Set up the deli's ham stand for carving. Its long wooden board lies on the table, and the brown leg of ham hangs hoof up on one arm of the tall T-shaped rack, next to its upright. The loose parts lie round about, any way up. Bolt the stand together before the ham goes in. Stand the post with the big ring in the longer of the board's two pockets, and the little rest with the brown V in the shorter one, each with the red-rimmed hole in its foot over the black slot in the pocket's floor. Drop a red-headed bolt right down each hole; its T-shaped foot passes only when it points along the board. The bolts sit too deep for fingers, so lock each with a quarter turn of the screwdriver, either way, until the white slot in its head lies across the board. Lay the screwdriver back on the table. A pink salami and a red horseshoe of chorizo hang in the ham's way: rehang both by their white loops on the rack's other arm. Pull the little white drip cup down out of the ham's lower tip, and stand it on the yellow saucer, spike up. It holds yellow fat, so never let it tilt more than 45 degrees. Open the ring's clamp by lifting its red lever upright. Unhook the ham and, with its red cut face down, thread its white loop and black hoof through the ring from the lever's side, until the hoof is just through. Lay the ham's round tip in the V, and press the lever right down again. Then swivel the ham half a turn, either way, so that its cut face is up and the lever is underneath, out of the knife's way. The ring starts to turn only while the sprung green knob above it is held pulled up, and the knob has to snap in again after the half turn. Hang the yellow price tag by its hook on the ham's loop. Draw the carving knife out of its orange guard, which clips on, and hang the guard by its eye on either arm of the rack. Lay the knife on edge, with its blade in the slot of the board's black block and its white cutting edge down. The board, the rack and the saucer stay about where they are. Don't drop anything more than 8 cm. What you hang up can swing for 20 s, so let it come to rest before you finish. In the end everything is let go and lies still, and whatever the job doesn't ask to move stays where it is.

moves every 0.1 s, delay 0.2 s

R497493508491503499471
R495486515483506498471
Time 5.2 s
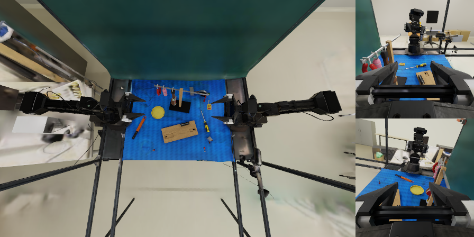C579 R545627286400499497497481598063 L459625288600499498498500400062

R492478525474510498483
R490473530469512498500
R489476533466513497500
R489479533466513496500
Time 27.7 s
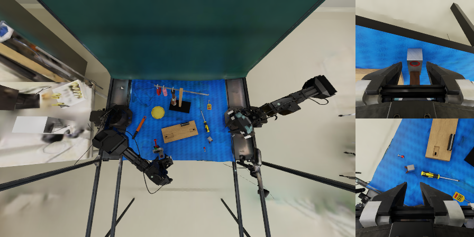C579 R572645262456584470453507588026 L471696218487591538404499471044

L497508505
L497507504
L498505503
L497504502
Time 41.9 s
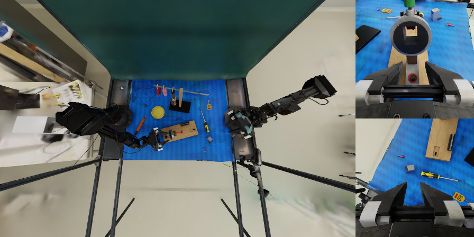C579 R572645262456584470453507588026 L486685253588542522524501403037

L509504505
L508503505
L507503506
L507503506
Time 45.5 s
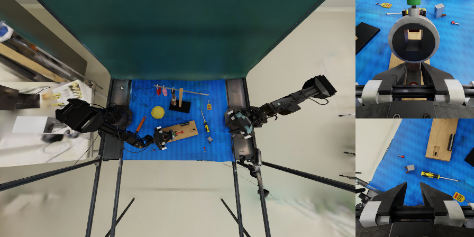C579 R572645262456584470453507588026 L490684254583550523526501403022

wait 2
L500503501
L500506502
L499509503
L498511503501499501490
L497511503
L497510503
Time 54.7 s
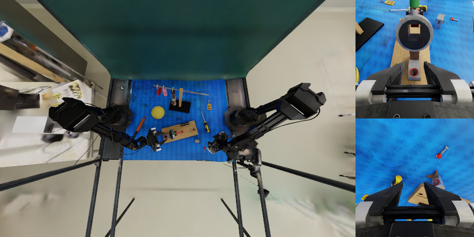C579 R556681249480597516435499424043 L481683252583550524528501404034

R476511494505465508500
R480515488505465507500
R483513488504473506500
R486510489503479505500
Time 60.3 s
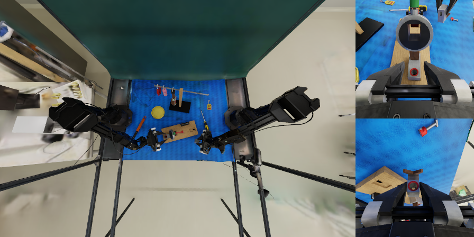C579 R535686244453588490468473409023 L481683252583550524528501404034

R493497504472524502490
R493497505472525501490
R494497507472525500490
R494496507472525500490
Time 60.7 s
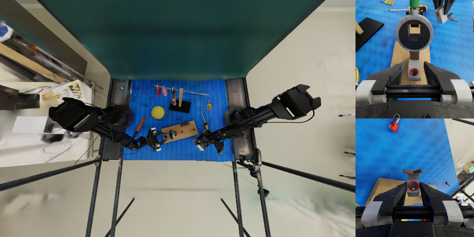C579 R532686245447581476446445436023 L481683252583550524528501404034

R494496509471526499490
R494496510471525499490
R495496511472524499490
R496496512473524499490
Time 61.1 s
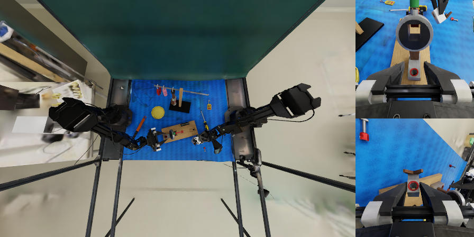C579 R531685247439572468430431479023 L481683252583550524528501404034

R497498513472524498490
R497499514471525497490
R497501517471525496490
R498503517472525496490
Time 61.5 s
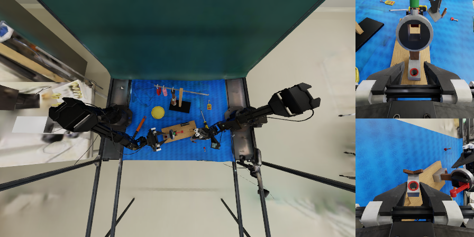C579 R529684251430562464429434523023 L481683252583550524528501404034

R499505518472525495490
R501505518472525495490
R502506519472525495490
R503508520472524495490
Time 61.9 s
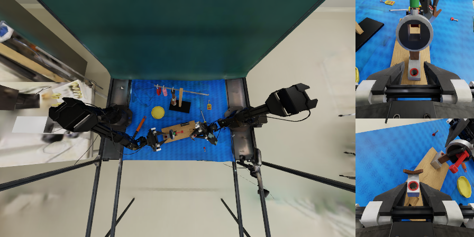C579 R529685256424555466438453563023 L481683252583550524528501404034

R504510520473524494490
R505511521473524494490
R505511518478520495490
R505510515483516496490
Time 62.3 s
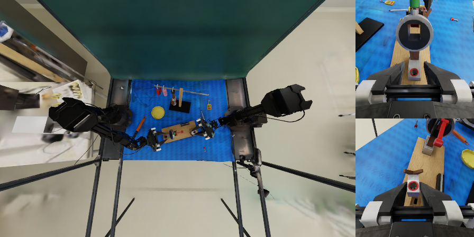C579 R529687261418550471459485590023 L481683252583550524528501404034

R504506510491509498490
R504504506496505499490
R503503504
R503503503
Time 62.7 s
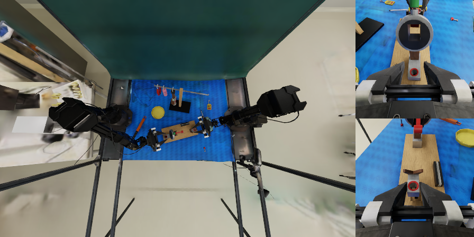C579 R530689264416549475471499596023 L481683252583550524528501404034

R503502503
R503503502
R502502502
R501501501
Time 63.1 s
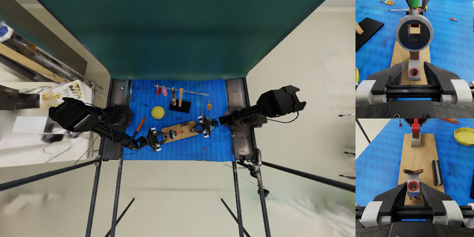C579 R530689265416549476472499596023 L481683252583550524528501404034

hold
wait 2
R499503501
R499506502
R499507502500501501490
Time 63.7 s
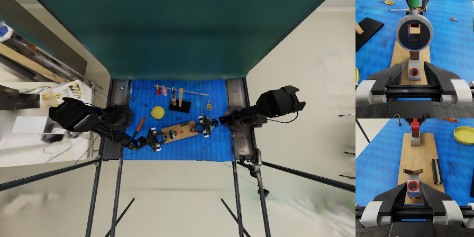C579 R531690265416549476472500596023 L481683252583550524528501404034

R499507502
R499504501
hold
hold
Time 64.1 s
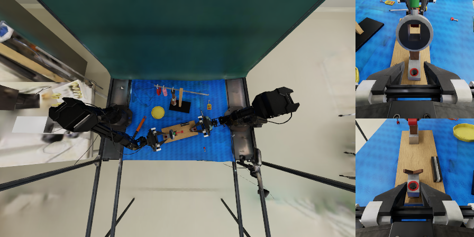C579 R531693266416548477473500596023 L481683252583550524528501404034

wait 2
R500502500
R499504500
R500506500
R499506499
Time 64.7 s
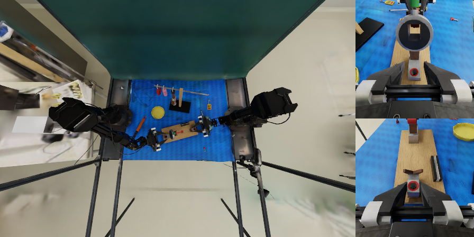C579 R531693266416548477473500596023 L481683252583550524528501404034

R500504500
R500503500
R500502500
hold
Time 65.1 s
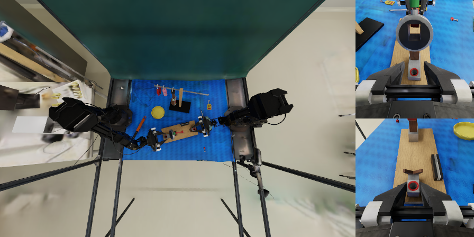C579 R530694266415548477473500596023 L481683252583550524528501404034

R500502500500500499515
R500503500500500499515
R500501500500500500511
hold
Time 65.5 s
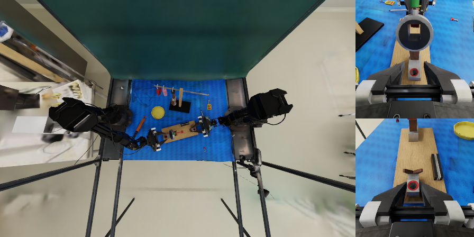C579 R531695266416548477473500596035 L481683252583550524528501404034

hold
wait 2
R507495501
R513491503
R517490504
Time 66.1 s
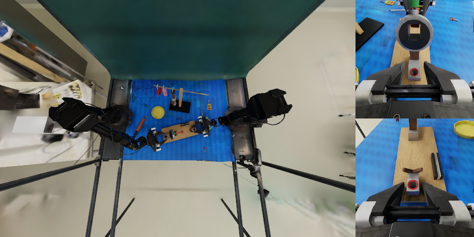C579 R531695266415548477473500596037 L481683252583550524528501404034

R515492504
R514495504
R512496504
R511496503
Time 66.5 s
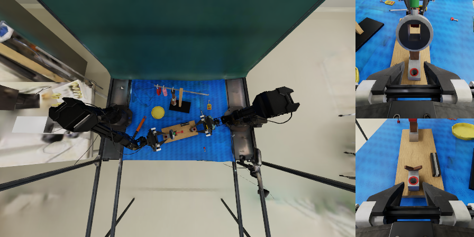C579 R535692267415547476473500596037 L481683252583550524528501404034

R511496503
R511497503
R511497503
R508499503
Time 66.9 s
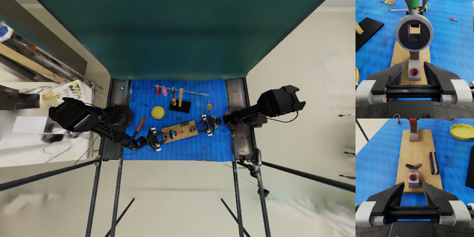C579 R538690268415547476473500596037 L481683252583550524528501404034

R505500502
R504501501
R504502501
R504502501
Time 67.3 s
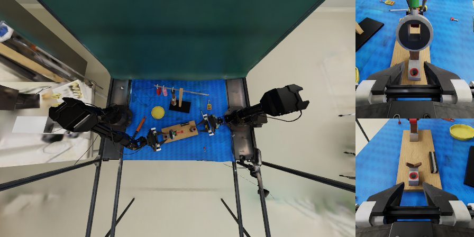C579 R539689268415547476473499596037 L481683252583550524528501404034

R504502501
R502501501
hold
hold
hold
